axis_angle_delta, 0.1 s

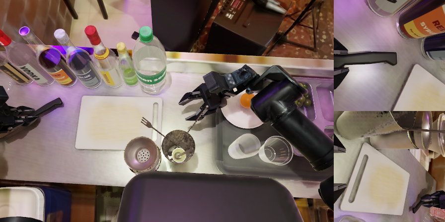R 365 -15 96, -34 74 -57, 91 42 0, 48. L 328 509 35, 34 -44 -83, -79 -61 -1, 22. Camera 139 32 810, 29 2 -96, 7 -100 0

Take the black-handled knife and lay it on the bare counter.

right gripper: 4.8
left position: 0.1 0.0 -1.6; rotation: -0.42 0.74 -0.53 0.1; gripper: 0.0
